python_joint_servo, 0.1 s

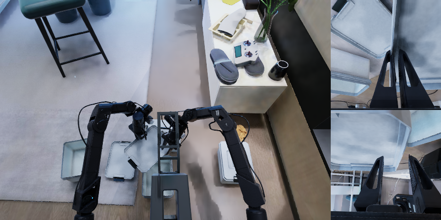R joints 63 102 -101 40 -23 81, 274 8 253, -40 43 -81, -74 -67 0, 32. L joints -47 96 -108 55 45 16, 359 165 237, -17 11 -98, -73 -68 6, 4. Camera -119 7 1291, 53 0 -85, -3 -100 -2
right.servo_j([1.101, 1.774, -1.763, 0.696, -0.400, 1.407])
right.gripper.move(0.032)
left.servo_j([-0.827, 1.669, -1.878, 0.953, 0.783, 0.274])
left.gripper.move(0.004)

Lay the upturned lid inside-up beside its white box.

right.servo_j([1.092, 1.783, -1.762, 0.693, -0.391, 1.399])
left.gripper.move(0.000)
